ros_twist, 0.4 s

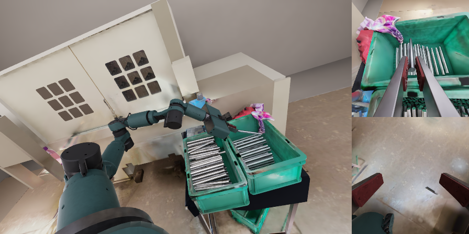R 562 -414 -190, 50 -3 -87, -2 -100 2, 86. L 657 408 187, 61 -30 -73, -53 -85 -9, 10. Base. Head 58 43. Camera 285 39 644, 32 79 -52, 78 -53 -33

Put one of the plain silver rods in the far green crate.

right_twist: {linear: {x: 0.000, y: 0.000, z: 0.000}, angular: {x: 0.00, y: 0.00, z: 0.00}}
right_gripper: {position: 0.086}
left_twist: {linear: {x: 0.018, y: -0.069, z: -0.052}, angular: {x: -0.23, y: 0.03, z: 0.13}}
left_gripper: {position: 0.000}
cmd_vel: {linear: {x: 0.000, y: 0.000}, angular: {z: 0.000}}
head: {pan: 0.00, tilt: 0.00}
